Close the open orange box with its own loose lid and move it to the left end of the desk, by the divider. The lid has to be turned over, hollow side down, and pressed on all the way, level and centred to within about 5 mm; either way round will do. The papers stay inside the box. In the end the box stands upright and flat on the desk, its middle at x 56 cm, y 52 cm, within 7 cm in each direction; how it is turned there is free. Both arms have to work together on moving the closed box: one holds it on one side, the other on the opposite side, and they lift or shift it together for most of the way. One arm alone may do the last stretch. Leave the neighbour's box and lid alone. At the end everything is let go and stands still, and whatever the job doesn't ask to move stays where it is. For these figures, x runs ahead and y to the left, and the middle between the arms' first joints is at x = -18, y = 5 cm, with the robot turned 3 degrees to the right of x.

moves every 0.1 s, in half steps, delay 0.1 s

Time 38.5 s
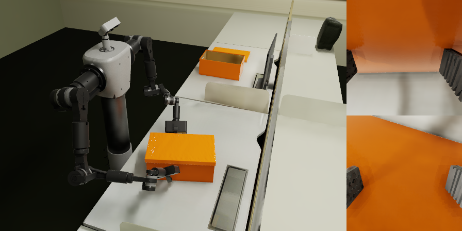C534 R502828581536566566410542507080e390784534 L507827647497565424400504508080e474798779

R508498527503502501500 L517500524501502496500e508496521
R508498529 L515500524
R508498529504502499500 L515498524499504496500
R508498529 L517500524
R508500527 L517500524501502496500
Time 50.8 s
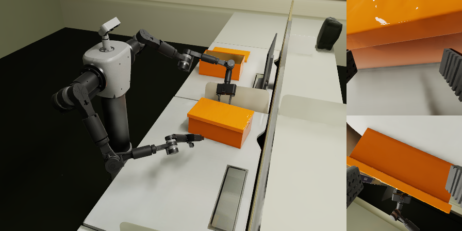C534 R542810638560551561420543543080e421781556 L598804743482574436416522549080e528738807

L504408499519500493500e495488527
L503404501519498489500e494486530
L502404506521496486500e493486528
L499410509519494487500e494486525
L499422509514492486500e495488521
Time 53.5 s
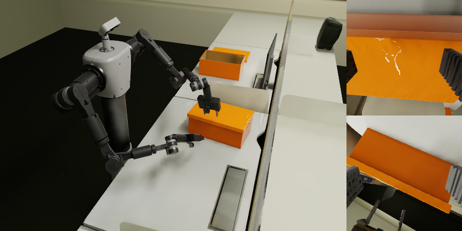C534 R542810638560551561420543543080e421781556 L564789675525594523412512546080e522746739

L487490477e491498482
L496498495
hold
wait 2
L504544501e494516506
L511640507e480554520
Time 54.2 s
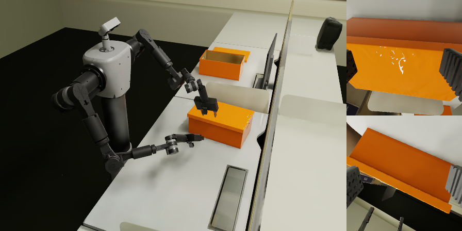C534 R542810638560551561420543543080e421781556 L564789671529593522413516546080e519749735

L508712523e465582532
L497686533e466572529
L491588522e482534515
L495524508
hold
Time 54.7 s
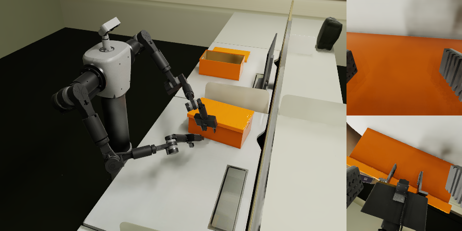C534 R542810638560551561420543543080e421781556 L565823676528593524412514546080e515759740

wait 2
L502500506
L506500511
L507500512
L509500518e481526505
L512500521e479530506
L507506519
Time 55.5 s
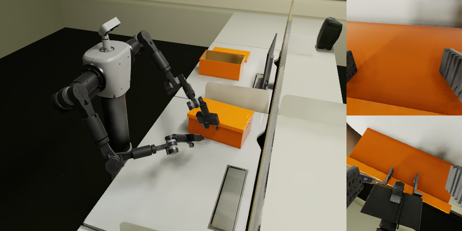C534 R542810638560551561420543543080e421781556 L568821679529593524413516546080e514761741

L507502514
L512500515
L516500520e495512508
L520500525e493512511
L514502521
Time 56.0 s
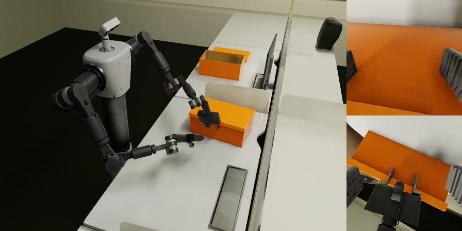C534 R542810638560551561420543543080e421781556 L572821684529593523413516546080e513763744

L516500522
L517500524
L520500525
L519500523
L517500524
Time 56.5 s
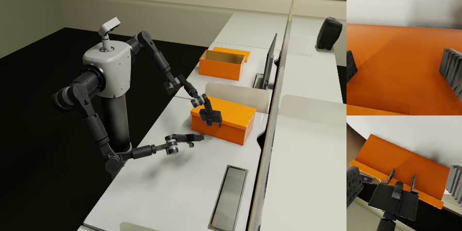C534 R542810638560551561420543543080e421781556 L575821689528593523413515546080e514764747

L517500524
L520500525e500506513
L519500523e500506511
L516500522
L517500524
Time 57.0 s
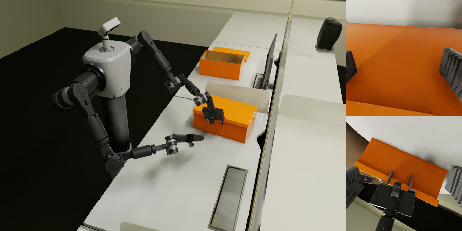C534 R542810638560551561420543543080e421781556 L580821694529593523413516546080e515764751

L520500525
L517500524
L517498524
L519500523
L520500525
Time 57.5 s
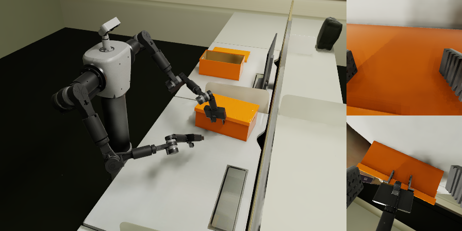C534 R542810638560551561420543543080e421781556 L583822700528593523413515546080e517764755

L517498524
L519498523
L519498523
L516498522
L516500520
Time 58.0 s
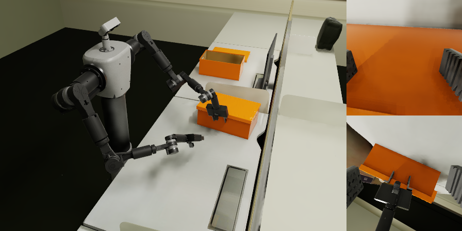C534 R542810638560551561420543543080e421781556 L588821705528593523413515546080e518763758

L512500515
L507496508
L505492502
L501484496
L497476491
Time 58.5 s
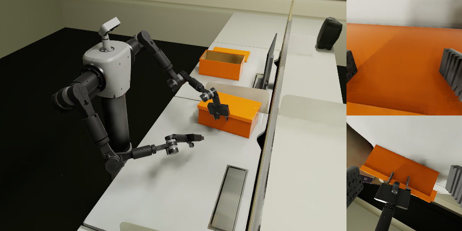C534 R542810638560551561420543543080e421781556 L589820707528593524412514546080e519762759

L495474487
L497482491
L497480492
L495476491
L497480491
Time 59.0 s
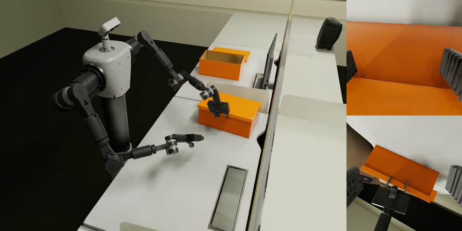C534 R542810638560551561420543543080e421781556 L589814706528593524412514546080e520761758

L500490494
hold
hold
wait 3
L485470488e502494495
L454400468e507482478
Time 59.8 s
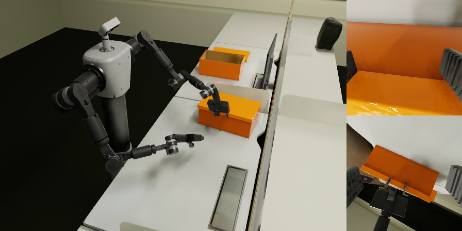C534 R542810638560551561420543543080e421781556 L585807704527593525412514546080e521758755

L433348456e510470464
L444372463e510474469
L476442481e503486486
L496488495
hold
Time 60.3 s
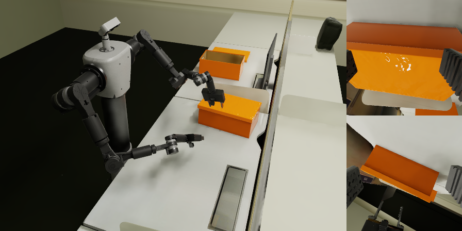C534 R542810638560551561420543543080e421781556 L577786698529593523413516546080e522754751

hold
hold
hold
hold
hold
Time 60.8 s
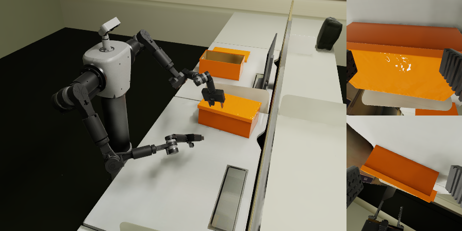C534 R542810638560551561420543543080e421781556 L577786698529593523413516546080e522754751

hold
hold
hold
hold
hold
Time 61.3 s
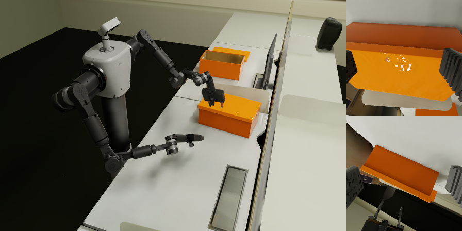C534 R542810638560551561420543543080e421781556 L577786698529593523413516546080e522754751

hold
hold
hold
hold
hold
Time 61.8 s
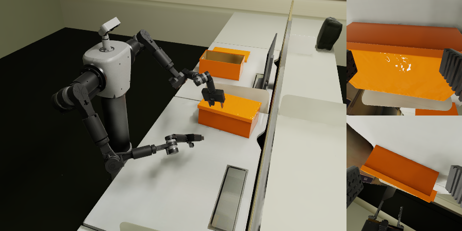C534 R542810638560551561420543543080e421781556 L577786698529593523413516546080e522754751

done
